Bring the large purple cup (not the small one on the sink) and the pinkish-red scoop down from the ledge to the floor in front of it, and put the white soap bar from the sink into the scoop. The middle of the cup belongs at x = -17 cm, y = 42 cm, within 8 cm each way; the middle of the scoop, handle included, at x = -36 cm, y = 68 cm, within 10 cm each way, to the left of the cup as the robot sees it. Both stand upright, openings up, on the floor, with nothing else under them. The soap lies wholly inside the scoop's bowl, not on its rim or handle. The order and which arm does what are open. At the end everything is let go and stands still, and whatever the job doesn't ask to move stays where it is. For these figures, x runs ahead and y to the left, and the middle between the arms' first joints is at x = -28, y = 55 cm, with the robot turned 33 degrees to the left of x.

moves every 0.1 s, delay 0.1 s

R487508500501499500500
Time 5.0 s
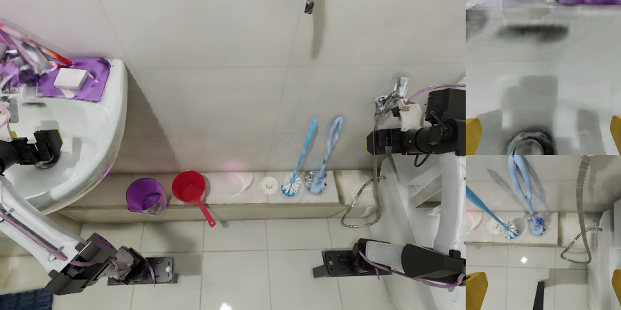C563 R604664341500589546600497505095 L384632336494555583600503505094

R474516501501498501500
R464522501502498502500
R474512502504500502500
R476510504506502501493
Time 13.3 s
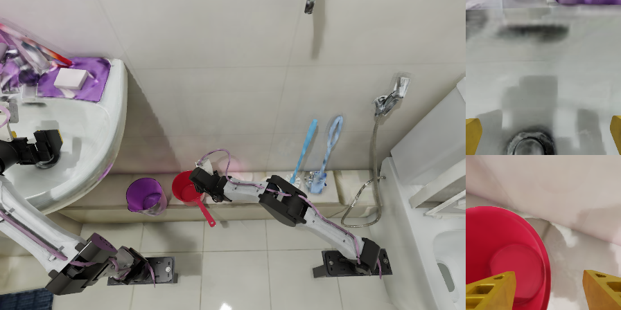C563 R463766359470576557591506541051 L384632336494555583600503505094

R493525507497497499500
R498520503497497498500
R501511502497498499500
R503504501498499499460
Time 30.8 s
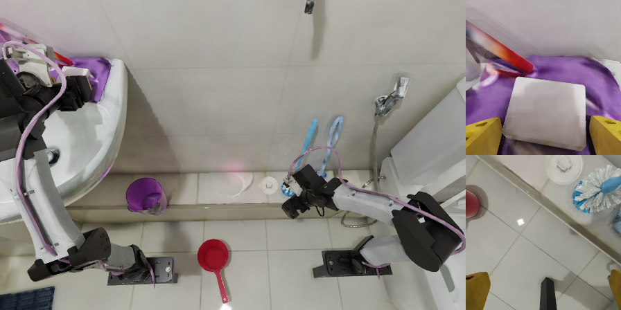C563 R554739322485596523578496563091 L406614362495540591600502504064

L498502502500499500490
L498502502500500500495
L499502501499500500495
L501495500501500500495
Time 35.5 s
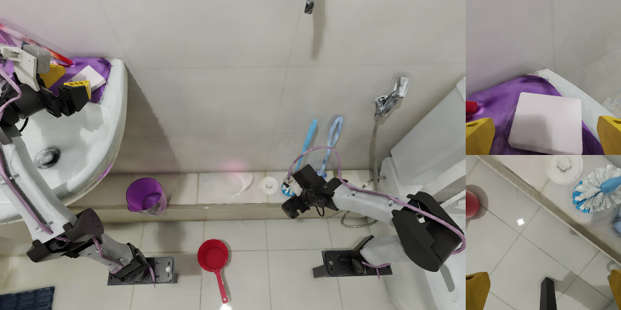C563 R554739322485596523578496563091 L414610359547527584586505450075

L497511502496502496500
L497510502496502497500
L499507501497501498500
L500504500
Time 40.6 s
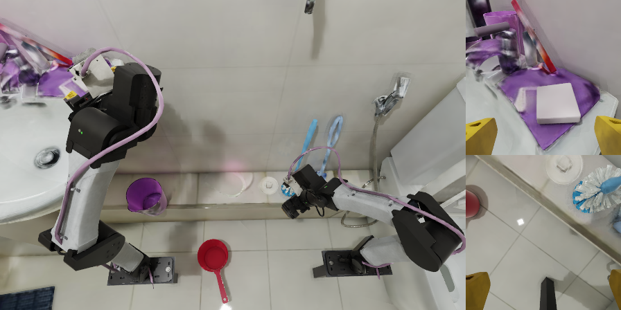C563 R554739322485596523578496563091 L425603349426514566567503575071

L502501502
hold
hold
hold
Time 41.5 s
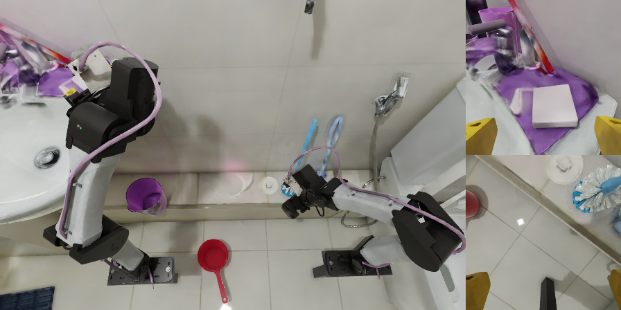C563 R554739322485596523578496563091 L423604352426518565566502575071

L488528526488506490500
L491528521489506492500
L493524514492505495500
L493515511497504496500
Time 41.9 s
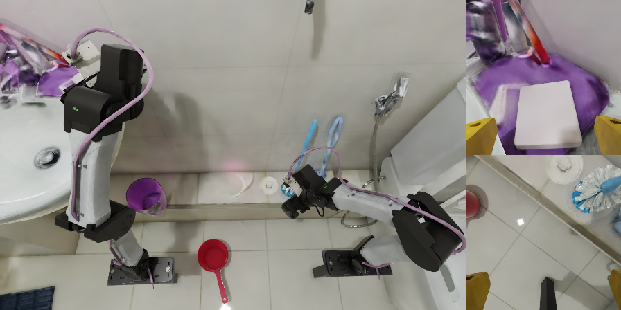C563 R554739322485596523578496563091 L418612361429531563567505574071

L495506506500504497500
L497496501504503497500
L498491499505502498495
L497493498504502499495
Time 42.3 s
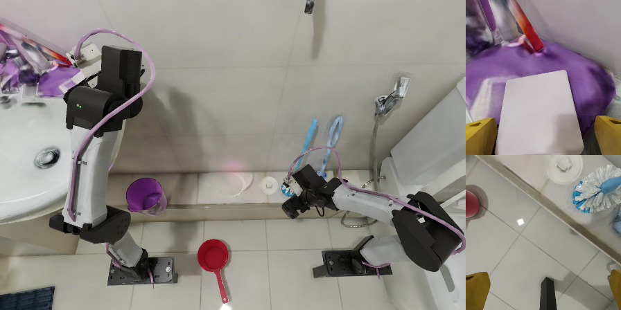C563 R554739322485596523578496563091 L417617363431535563569507572070

L498495499502501499490
L497495498502501499490
L497494498502501499490
L498497499501501499490
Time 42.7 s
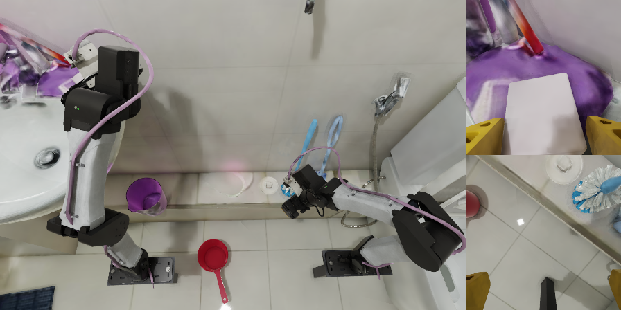C563 R554739322485596523578496563091 L417616363431534564569505572057

L499498499501500499490
L500499499501500500490
L500499500501500500495
L500499500500500500495
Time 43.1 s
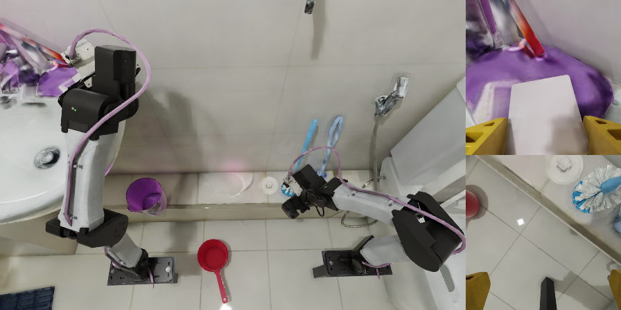C563 R554739322485596523578496563091 L417615363432534565570504571054

L503490498503500502495
L506482495505499505505
L512478493506499507500
L517474490507499507500
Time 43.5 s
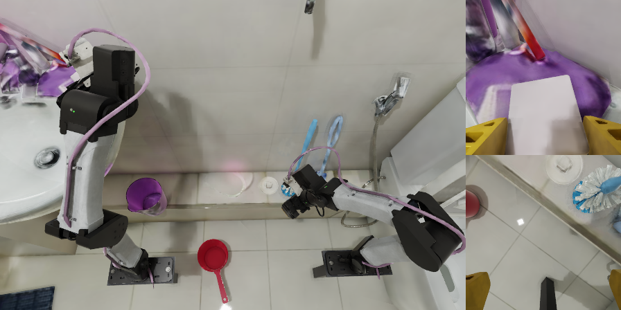C563 R554739322485596523578496563091 L418613362432532566570503571054

L512480492505498506500
L505490496502496505500
L500503501497496505500
L502509505495497504500
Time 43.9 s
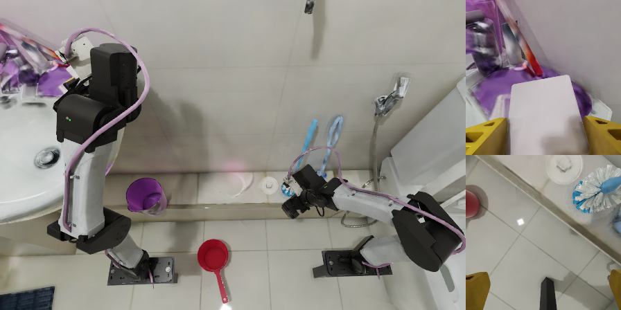C563 R554739322485596523578496563091 L421605358432524569571498570054

L503509505496498504500
L503507504497498503500
L502505502498499502500
hold
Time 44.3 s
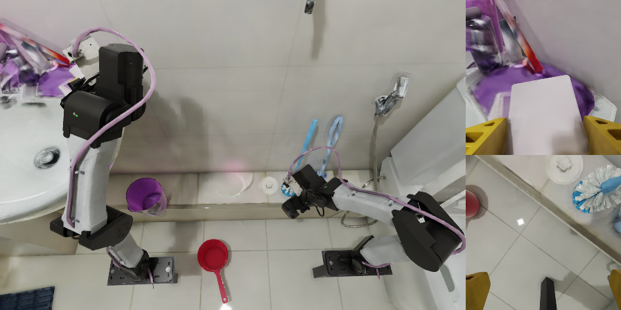C563 R554739322485596523578496563091 L421607359430525567570503572054

hold
hold
hold
hold
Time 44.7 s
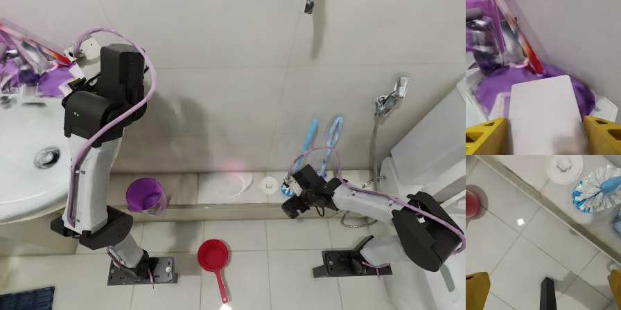C563 R554739322485596523578496563091 L421607359429524567569503572054

L513500499500507500500
L525500497500514500500
L537497493501521500500
L541489489504525497500
L543484489505527496500
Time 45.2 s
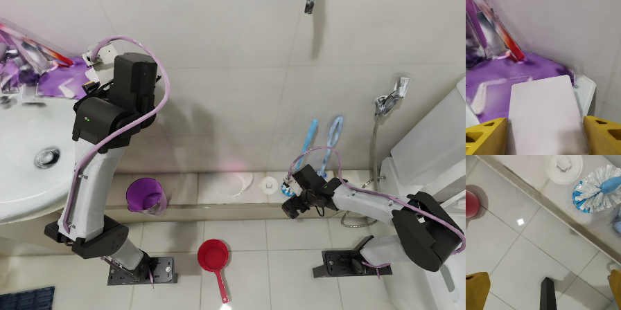C563 R554739322485596523578496563091 L430610359438525574578509562054

L545486491505528496500
L548490494503529497500
L550493495502529498500
L551492494502530497500
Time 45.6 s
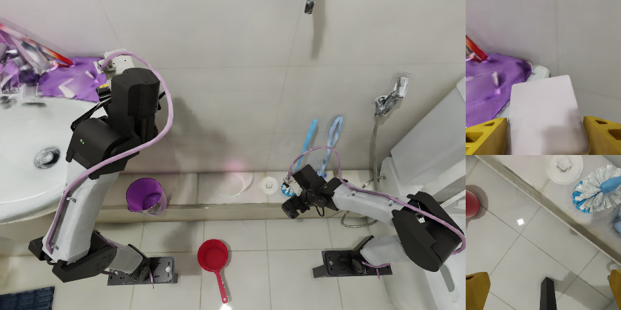C563 R554739322485596523578496563091 L444608354460525588591506540054

L550492493502530497500
L549491489502530497500
L549490486502531497500
L549492483502531498500
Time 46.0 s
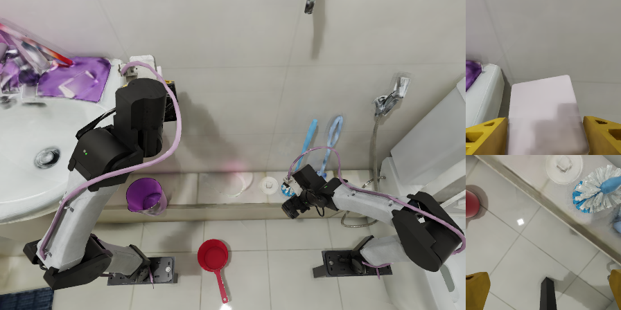C563 R554739322485596523578496563091 L459609352485526595599506514054

L548493480501531498500
L548494477501531498500
L547494474500532498500
L545496471500531498500
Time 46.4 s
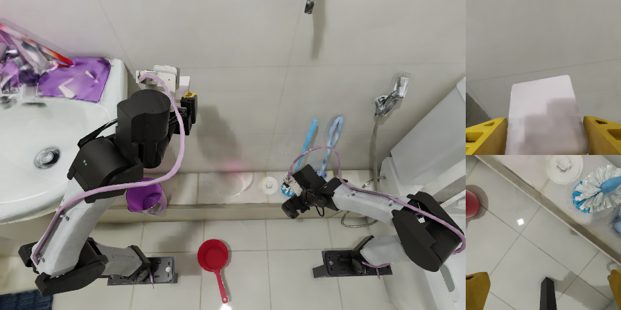C563 R554739322485596523578496563091 L473610346511529595599507486054

L544496468499531498500
L532495475500523498500
L529496473499523498500
L529499469499524499500
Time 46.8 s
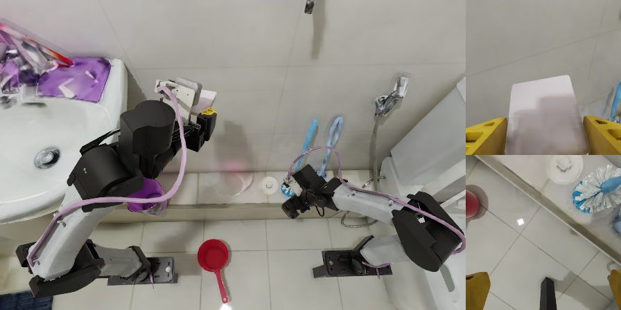C563 R554739322485596523578496563091 L485611338534532589592507462054

L524499471499521499500
L525501467498522500500
L525502464498523500500
L523502468498521500500
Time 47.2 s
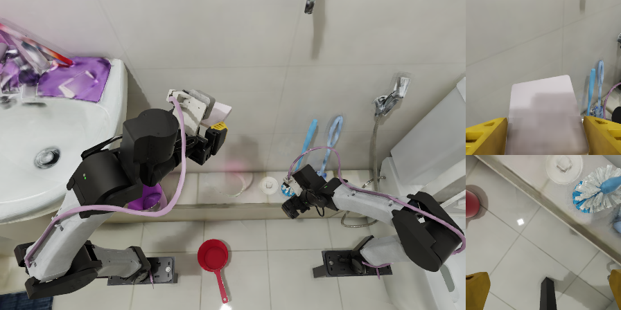C563 R554739322485596523578496563091 L491613331547534581585507448054

L522504465497521500500
L523506463497522501500
L520506465497520500500
L519511465496521501500
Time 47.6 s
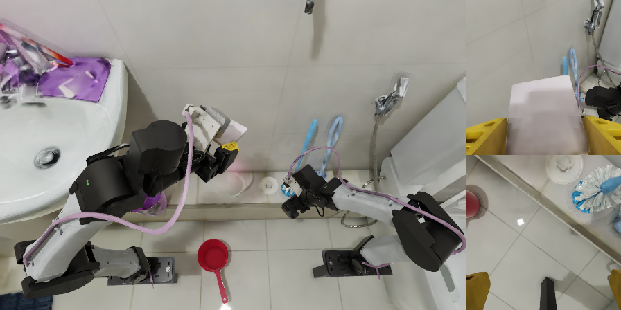C563 R554739322485596523578496563091 L500617320561540568572507431054

L518514464496521502500
L517513465496520501500
L515518465496519502500
L512522467496518502500
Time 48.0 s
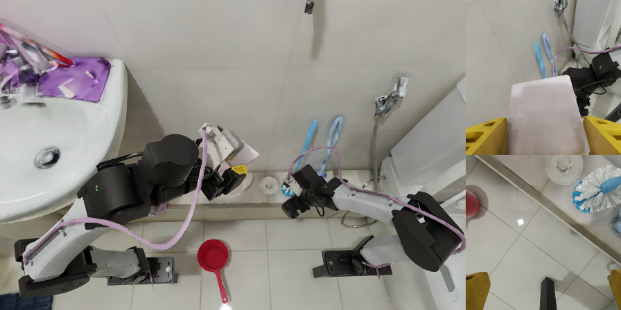C563 R554739322485596523578496563091 L505624311569547555559507420054

L511526467495518502500
L509513475497514499500
L507513479498512498500
L505516481498511498500
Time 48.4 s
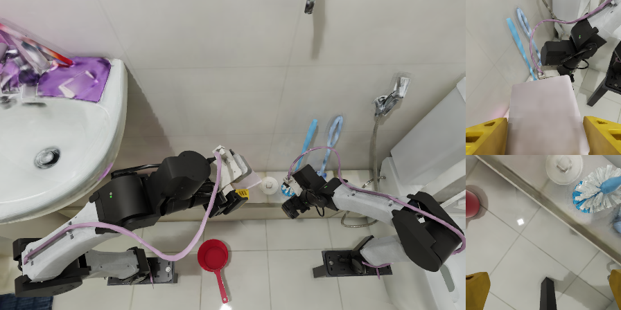C563 R554739322485596523578496563091 L507636303570556543549506413054

L503525479497511500500
L504515483498509499500
L503515485498508498500
L501518487498507498500
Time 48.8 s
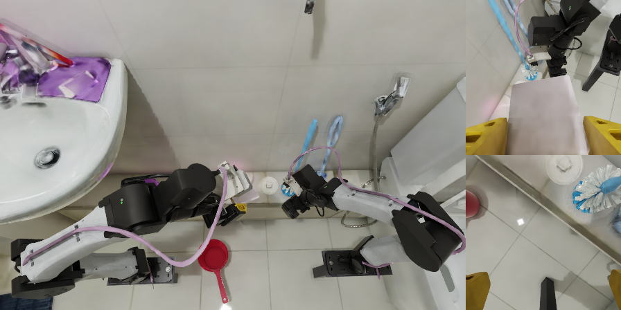C563 R554739322485596523578496563091 L506647299568563537543506410054

L498527487498506500500
L500517488498506498500
L502517489498506498500
L501519490498505498500
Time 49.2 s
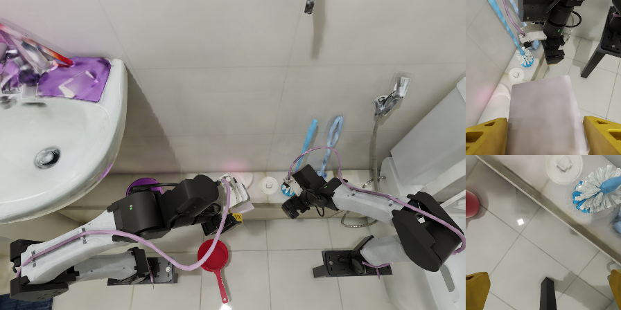C563 R554739322485596523578496563091 L504659296565569533541506409054

L499527489498505500500
L501518490498505498500
L501519491498505498500
L501520491498505498500
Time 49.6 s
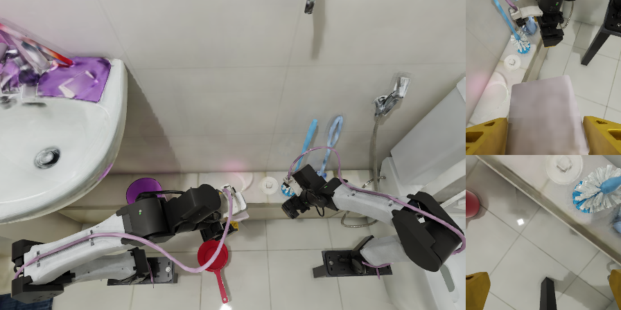C563 R554739322485596523578496563091 L502671294560574531539506408054

L499529489497505500500
L502519490498505499500
L503520491498505499500
L502522491498504498500
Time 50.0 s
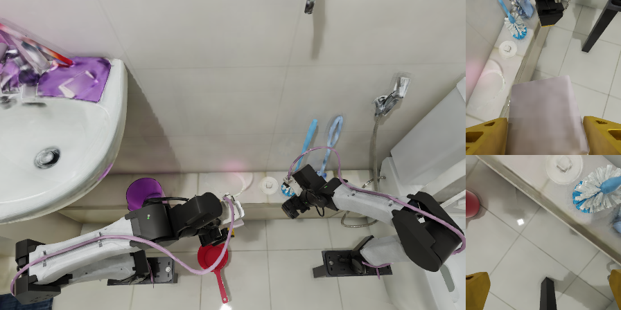C563 R554739322485596523578496563091 L499682293556578528537507407054

L500531491497504500500
L501522492497504499500
L503520493497503498500
L503523492497503498500
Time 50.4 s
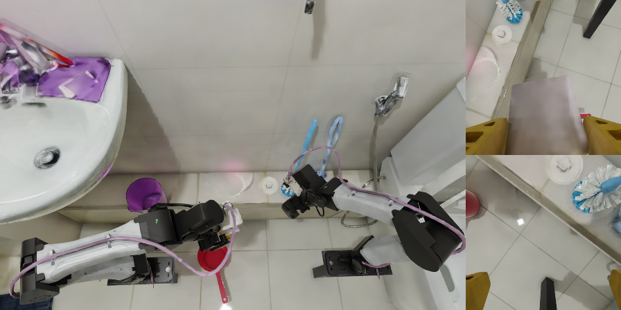C563 R554739322485596523578496563091 L497693291551582526536507407054

L501532491496503500500
L502523492497503499500
L503523493497503499500
L504527494496503499500
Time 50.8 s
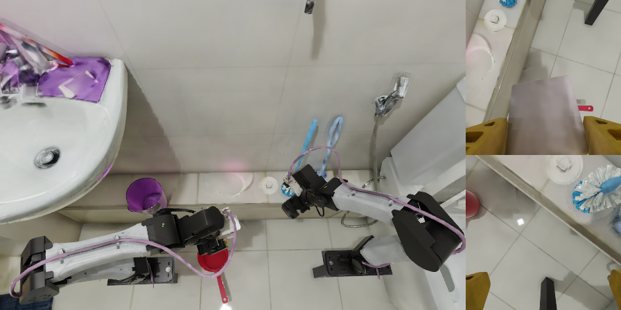C563 R554739322485596523578496563091 L494704289547585524535507407054

L501537493495502502500
L502528494495502501500
L503526494496502500500
L504527495496502499500
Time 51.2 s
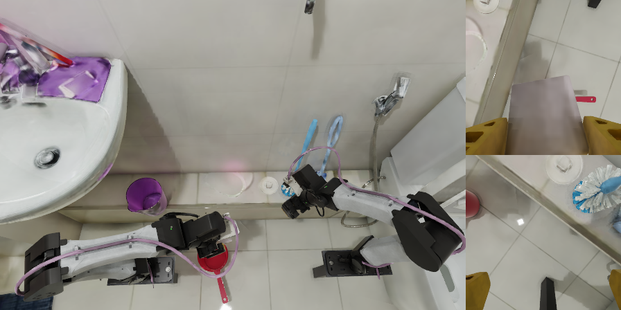C563 R554739322485596523578496563091 L492716288541589522534507406054

L501537494495501501500
L502529494495501500500
L503528495496501499500
L505528496496501498500
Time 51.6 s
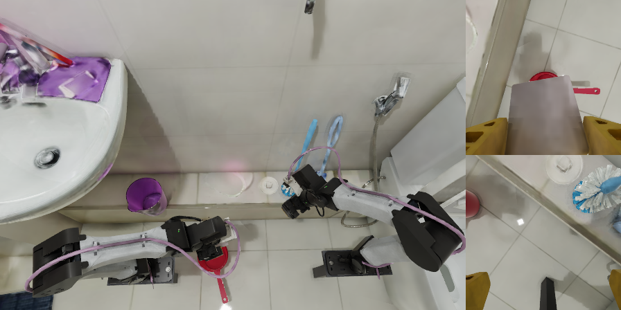C563 R554739322485596523578496563091 L489728287535592520533508406054

L503536495495500500500
L503529495495500500500
L504527497495500499500
L505529498496499498500
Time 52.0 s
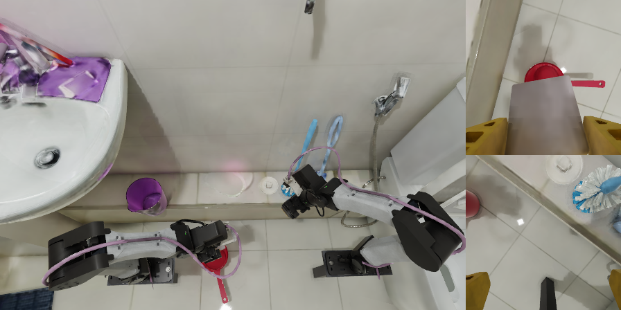C563 R554739322485596523578496563091 L487739287529594518533508406054

L502538497495499500500
L501530496495499500500
L503528498495499498500
L506529500496498497500
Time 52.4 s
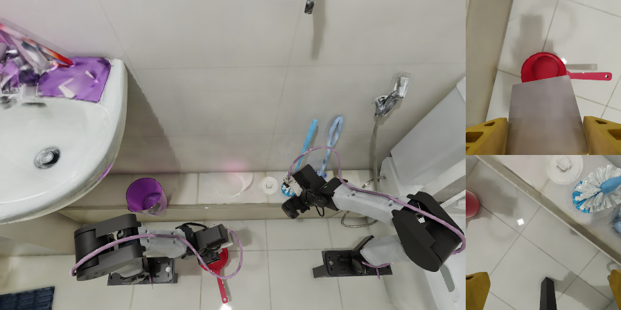C563 R554739322485596523578496563091 L484751286524596516533507406054

L501538500495497500500
L500530499495498500500
L502528500496497498500
L504530501496497498500
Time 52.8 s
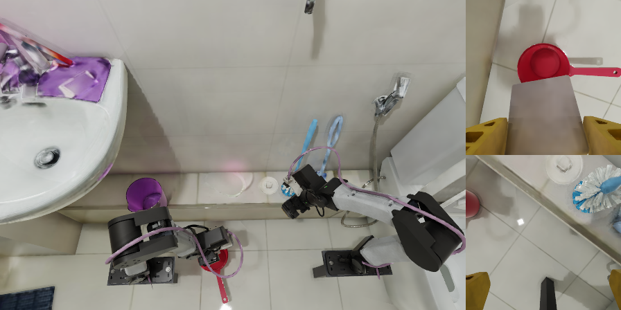C563 R554739322485596523578496563091 L482762286519597514534507406054

L500539500495497500500
L500531500495497500500
L506528502496497498500
L509530504496497497500
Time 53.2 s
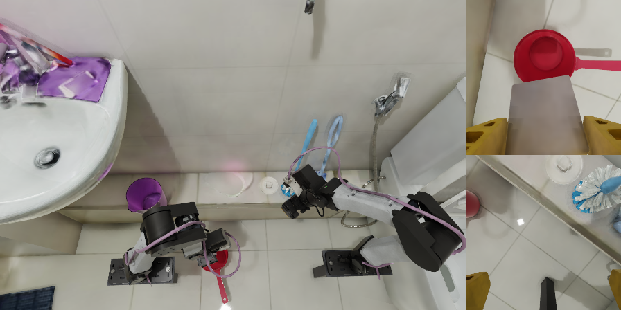C563 R554739322485596523578496563091 L479774286512598512536507407054

L504539503495496499500
L500531500495497500500
L499531499495498500500
L501531499495498500500
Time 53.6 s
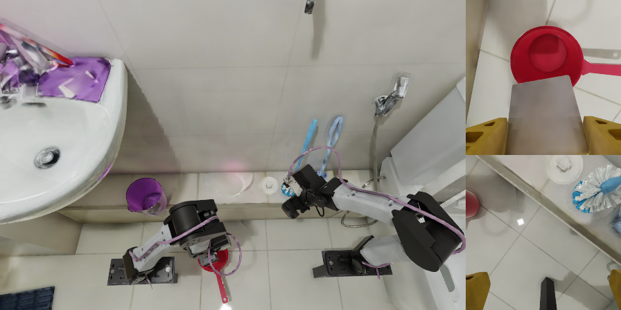C563 R554739322485596523578496563091 L478785287509599511538507408054

L499536499495497501500
L495532497494497502500
L494526497495498502500
L496521497495498501500
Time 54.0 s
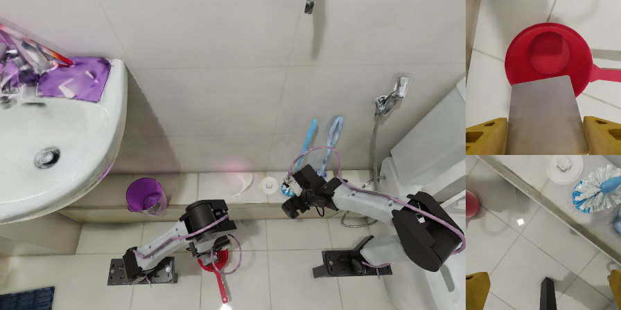C563 R554739322485596523578496563091 L478796289507599511540507408054

L495518496495498501500
L495515495495498501500
L493513495495498502500
L493512494495498502500
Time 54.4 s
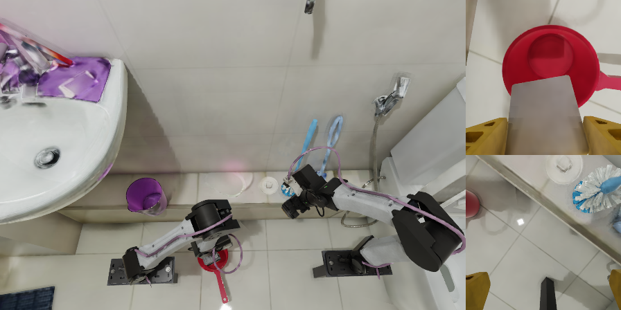C563 R554739322485596523578496563091 L479801289506599511541507409054

L493512494495498502500
L492512494494498502500
L492511494494498502500
L492508494495498502500
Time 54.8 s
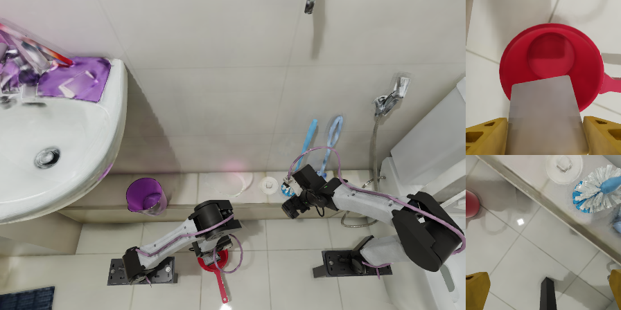C563 R554739322485596523578496563091 L478804290506599510541507409054

L492505493495499502500
L492504492495499501500
L493503492495499501500
L493503492495499501500
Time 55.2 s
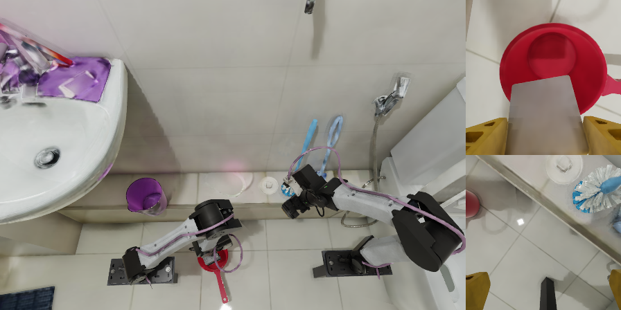C563 R554739322485596523578496563091 L478805290505599510541507409054

L492503492495499502500
L493503493495499502500
L494502494496499501500
L497501496
